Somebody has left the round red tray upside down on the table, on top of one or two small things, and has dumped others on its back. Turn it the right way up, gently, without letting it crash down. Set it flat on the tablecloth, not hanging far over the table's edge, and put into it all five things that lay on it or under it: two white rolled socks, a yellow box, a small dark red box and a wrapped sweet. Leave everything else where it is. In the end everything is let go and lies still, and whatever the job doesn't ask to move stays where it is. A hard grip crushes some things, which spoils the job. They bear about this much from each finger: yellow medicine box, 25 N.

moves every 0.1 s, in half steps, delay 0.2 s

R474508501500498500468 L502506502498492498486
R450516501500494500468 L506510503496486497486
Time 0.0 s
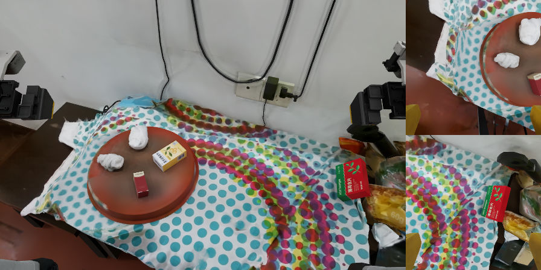C548 R590589343502588548600500494094 L409590349499589545600501500094

R429522499502494500484 L507516507493478495493
R425518496504498499500 L512520511493474493500
R427516496504502499500 L512524511491470493500
R451510496504506499500 L507518509493476495500
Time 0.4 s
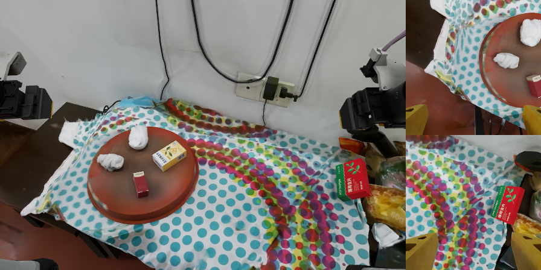C548 R580593344498589546600501502063 L410591349498590543600500506081

R453512498504508499500 L506518511495474495500
R445514499504508499500 L508520513495472495500
R431518499504506501500 L512524517493470495500
R454512500504508501500 L508518515495476495500
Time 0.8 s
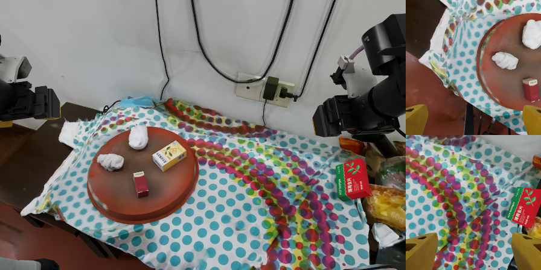C548 R568597343497589546600500506063 L412595349496592538598497518081

R454514500504508499500 L508520515495474495500
R444518503504506499500 L510522515497474494500
R428524506 L515526518495472495500
R450522507502508500500 L510522515496476497500
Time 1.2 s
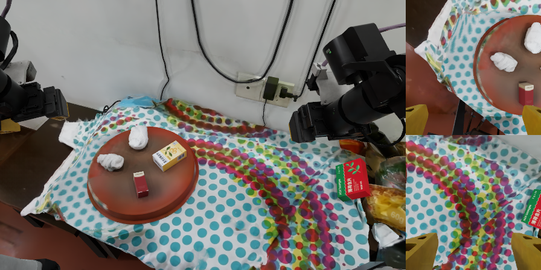C548 R557599343495588547600501509063 L414598351494594534595495529081

R452522506502508498500 L510522515496474497500
R444522505504506497500 L512522517496472497500
R428526506 L515528518495470495500
R450522507502506500500 L510522517497476496500
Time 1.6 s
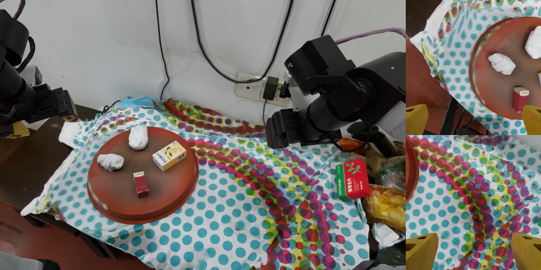C548 R546603343494588547599501512063 L416602352493595529591494540081

R450520507502508500500 L510522515496476497500
R443520508504506499500 L512524517496474497500
R426524508504502499500 L517530518495472495500
R447514509504504499500 L512524515497476496500
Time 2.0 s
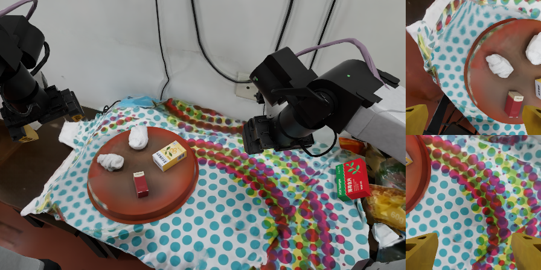C548 R535607343493588546599500514063 L418606353492597525586494551081

R445508509506504501500 L512522515496474497500
R435504513508504503500 L514524516496474497500
R417506513509502505500 L517530520494472497500
R437500514509504505500 L512522517497476496500
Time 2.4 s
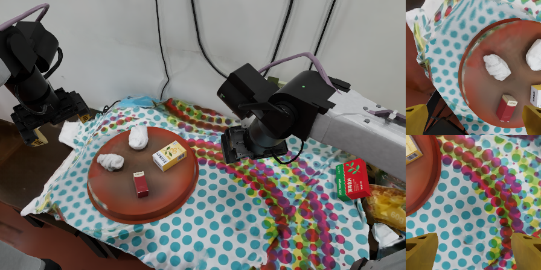C548 R524613343494589544599499517063 L421610355492598520579494561081

R437498514511504505500 L512522517497476496500
R430496517511502507500 L514524516497474496500
R413500516511500507500 L519532518493472495500
R435500515509502505500 L514526516496476497500
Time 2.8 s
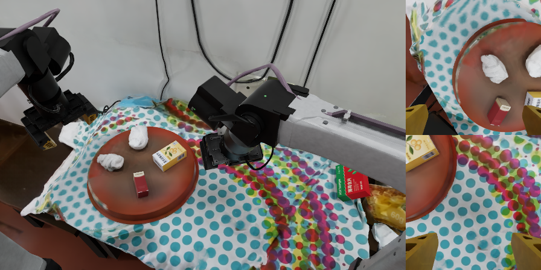C548 R513618343493589545598498519063 L423614356492598516572494570081

R435500513509502505500 L514526516496476497500
R427498516509502505500 L518524516497474496500
R413504516509500505500 L520530517495472495500
R433502513507502505500 L516524516497478494500
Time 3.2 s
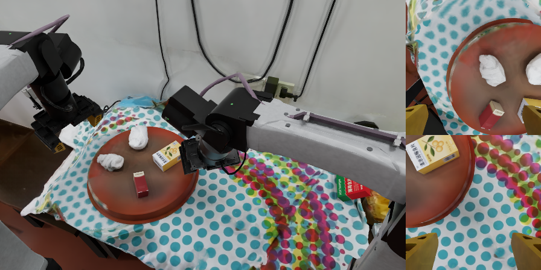C548 R502621343492589545598498522063 L425618358492599511563496578081

R433504513509502505500 L516526516497476494500
R425502514509500507500 L520528515497476492500
R411508514509498507500 L524534515493474491500
R431506511507500505500 L522528511493478493500
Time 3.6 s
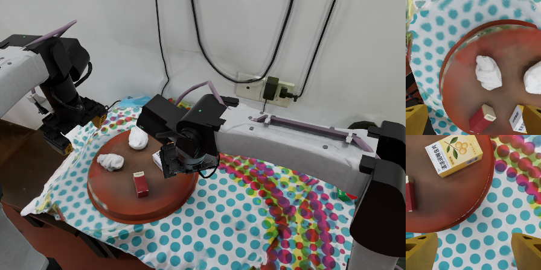C548 R491625344491589545597498524063 L426622359492599508553497585081

R433508511507500505500 L522530513495478493500
R425508514509500505500 L522528515497476492500
R413514512509498505500 L524534515495472491500
R435514509506500503500 L521530509493478493500
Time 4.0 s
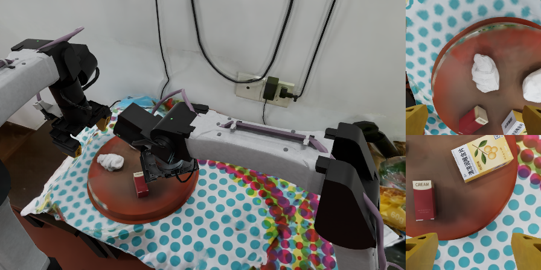C548 R480630344489589545596499527063 L429626361494600503543500590081

R443516508506500503500 L519534510493478493500
R445512511507500505500 L519534510495480493500
R443514510507500505500 L519536510495480493500
R457510508506500503500 L517528504495484495500
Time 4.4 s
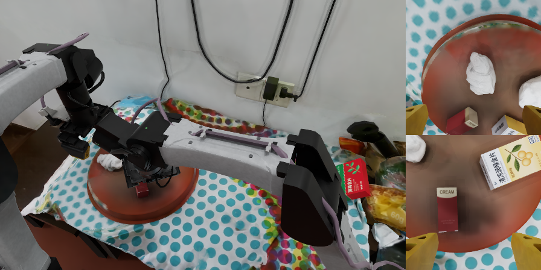C548 R470635345487588545595499530063 L430631362497600500533501594081

R467510506506500503500 L515528504495488495500
R473506508507502505500 L513528504497490496500
R473506510507500505500 L513532504497492496500
R475508507506500503500 L510530501496494497500
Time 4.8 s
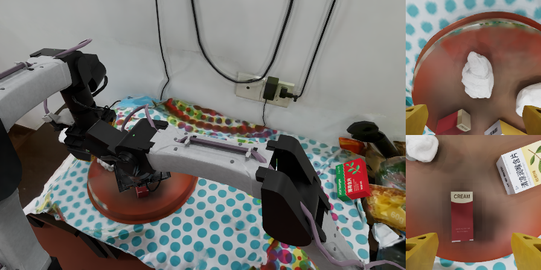C548 R464639345486588545595499532063 L432634363498600498526502597081

R479508507506500503500 L510526501496496497500
R481508507506502503500 L510524503
R485508506506502503500 L508524503
R489508506 L508520501
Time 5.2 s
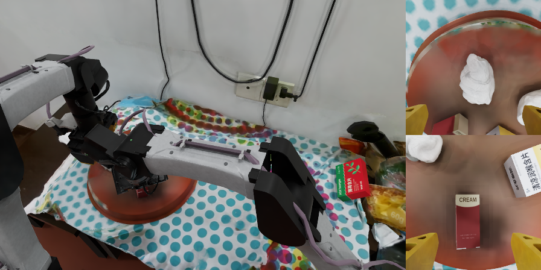C548 R462642345485588545595499532063 L432638363499600497523503597081

R493512505 L508518501
R496518503 L508518503
R498518502 L508516503
R500518502 L508514501
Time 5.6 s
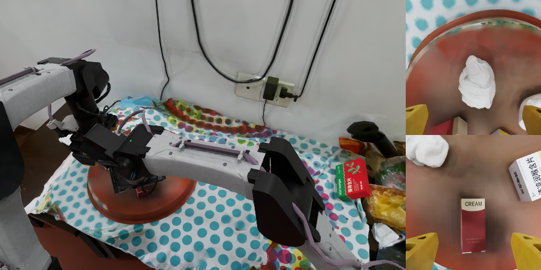C548 R461642346483587546595501532063 L432640363499600497523503597081

R500514502 L508510501
R500512502 L508510501
R500512502 L508510503
R500512502 L508508503
R500512500 L508506501
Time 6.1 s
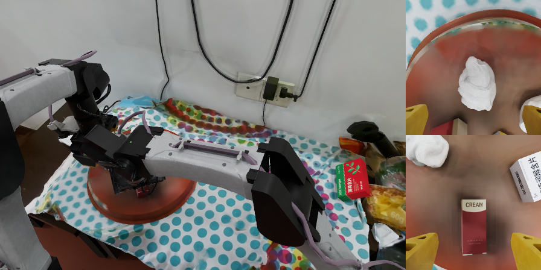C548 R461642346483587546595501532063 L432640363499600497523503597081

R500508500 L506504501
hold
hold
hold
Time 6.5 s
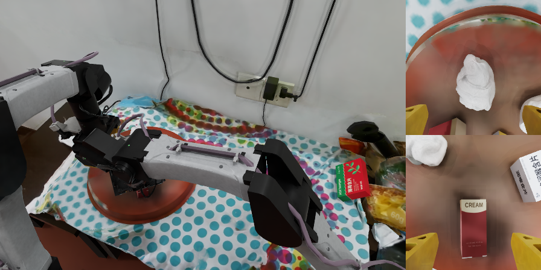C548 R461644346485587547595499532063 L433641363500600496522504597081

hold
hold
L506506499502494500500
L512510498500486500500
L513528494500482500500
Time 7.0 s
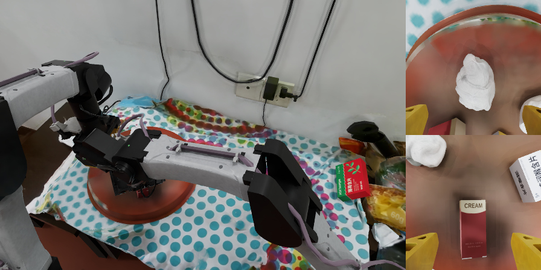C548 R461644346485587548595499531063 L433642363500600496522503597081

L512544496500480500500
R498512500 L505550493498484500500
R498522500 L501546492496490501500
R498532502 L499532494498494500500
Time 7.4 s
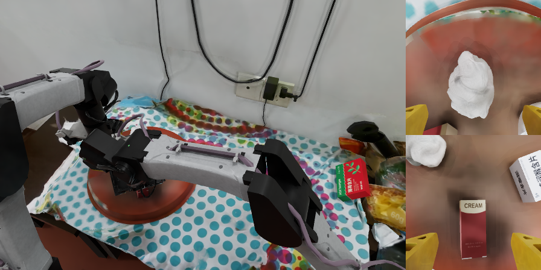C548 R461644346485587548595500531063 L436647363501600498515502599081

R500534502 L499520496
R501530504498498498500 L500512498
R500518502 L500508498
R501514504 L500508498
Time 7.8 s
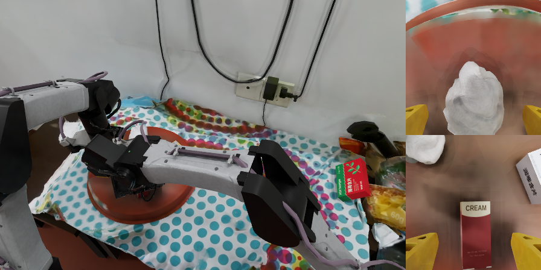C548 R460649346485586548595500531063 L436653363501600497512503599081

R499514504 L500506498
R501518504 L500506498
R501518504 L500504498
R501516504
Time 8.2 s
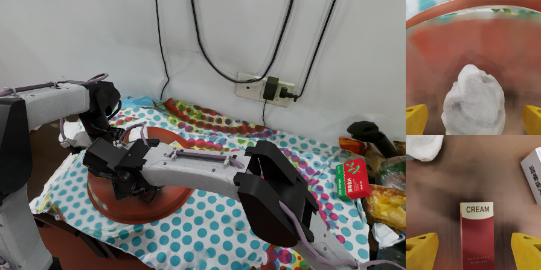C548 R459651346484586548595500531063 L436654363501600497511503599081

R501512504
R500510502
R502506502
R502504502
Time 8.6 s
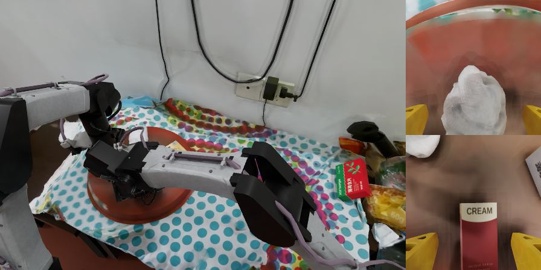C548 R459653346484586548595500531063 L436654363501600497511503599081

hold
hold
hold
hold
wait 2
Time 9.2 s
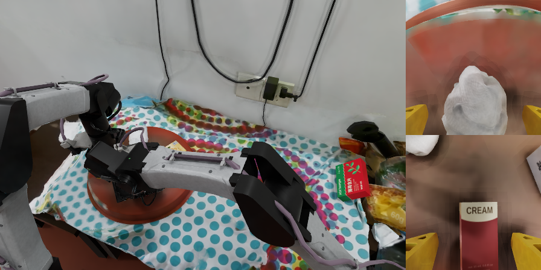C548 R459654346484587548595500531063 L436654362501600497511503599081

R501502504
R503500504
R503500504
R501498504
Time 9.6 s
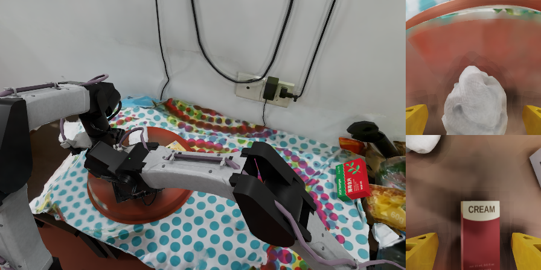C548 R459654346484587547595500533063 L436654362501600497511503599081

hold
hold
hold
R500498500502500500460 L500500500500500500460
R500498500500500500460 L500500500500500500460
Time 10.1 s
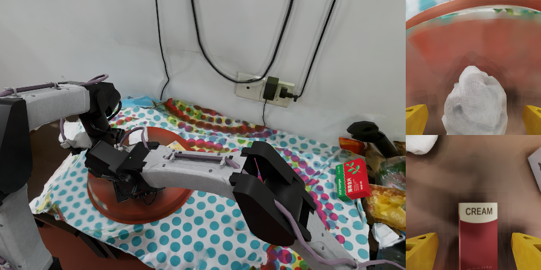C548 R459654347484587547595500532063 L436654362501600497511503599081

R500498502500500500467 L500500500500500500465
R500498500500500500484 L500500500500500500483
R500498500502500500487 L500500500500500500489
R500498502502500500487 L500500500500500500489
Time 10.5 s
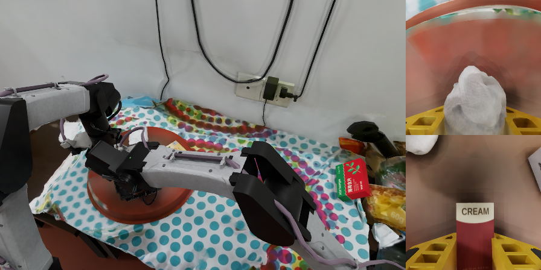C548 R459654347484587547595500532023 L436654363501600497511503599036

R500498500502500500487 L500500500500500500489
R500474500 L500480500
R500448500 L500460500
R522436487502506500490 L509444495502506500490
R533428477505512505490 L520432497508514499490
R548424469505514507490 L524428497510518499490
R559422460508518511490 L531432488514522496490
